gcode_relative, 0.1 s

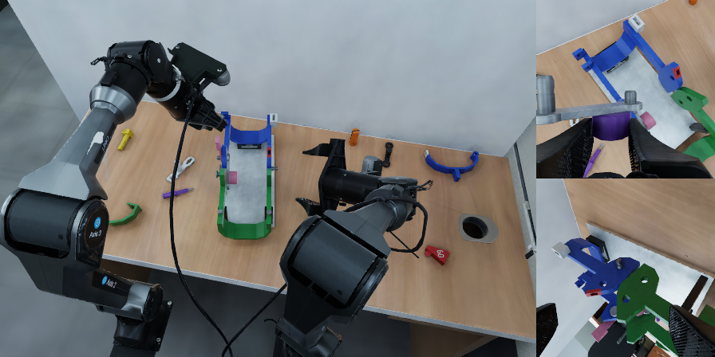R 297 -107 140, 47 66 -59, -78 -1 -63, 90. L 330 106 226, 38 -21 -90, -44 -90 2, 29. Camera -178 -117 807, 56 11 -82, 20 -98 1

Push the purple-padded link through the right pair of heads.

T1 G91 G1 X0.0 Y0.0 Z0.0 A0.0 B0.0 C0.0 S90.7
T2 G91 G1 X2.7 Y-6.0 Z2.5 A1.7 B-0.9 C-3.5 S0.0
